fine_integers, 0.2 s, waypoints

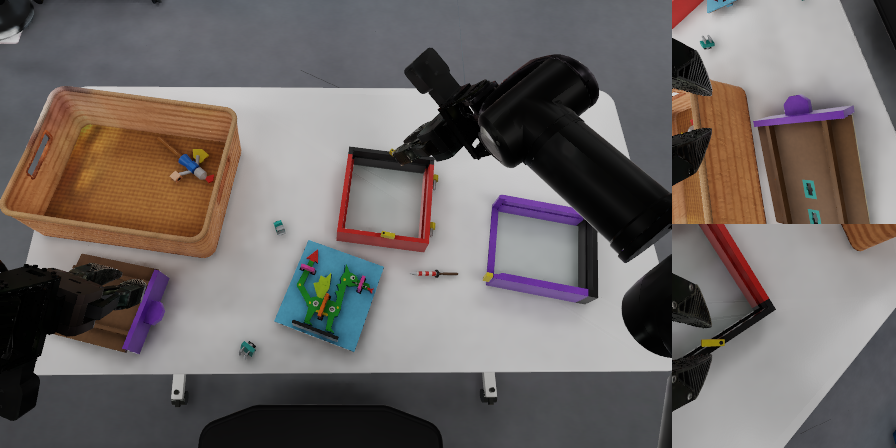R 628 -136 98, 32 37 -87, 75 -66 0, 25. L 347 297 161, 47 -16 -87, 34 94 0, 31. Camera 146 -6 872, 39 -1 -92, 2 -100 2
62780,-13638,9759,-25970,-11788,-6832,2536,34699,29718,16110,4480,25898,-1145,3130

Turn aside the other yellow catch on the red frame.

63084,-13475,9329,-25840,-11965,-6927,2574,34700,29699,16105,4482,25884,-1142,3065
